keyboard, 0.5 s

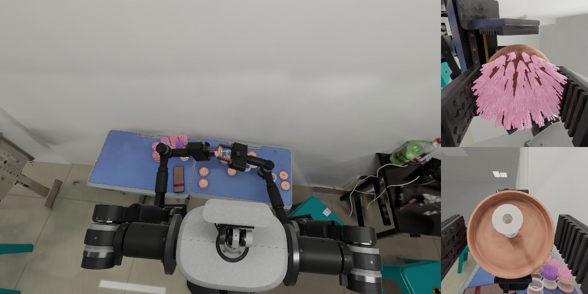R 16 1042 575, -95 -31 12, 12 0 99, 66. L -1 1043 578, 95 -29 -11, -29 -96 3, 49. Camera 1301, 1 87 50, 100 -1 0

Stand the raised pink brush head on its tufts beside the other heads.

R> a3 r1 x24 L> x7
